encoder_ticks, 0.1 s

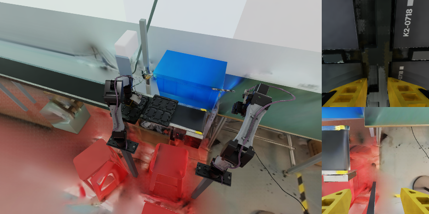R joints -13 77 97 -84 -6 -12, 272 -353 307, 45 1 -89, 1 -100 -1, 57. L joints 15 108 74 -58 -1 107, 320 399 50, -3 1 -100, -100 3 3, 24. Camera -375 -95 1023, 59 20 -78, 32 -95 0
1903,2929,3157,1089,1974,1915,57,2221,3280,2895,1391,2038,3266,24

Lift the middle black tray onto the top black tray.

1903,2929,3157,1089,1974,1915,58,2228,3274,2892,1395,2036,3278,0
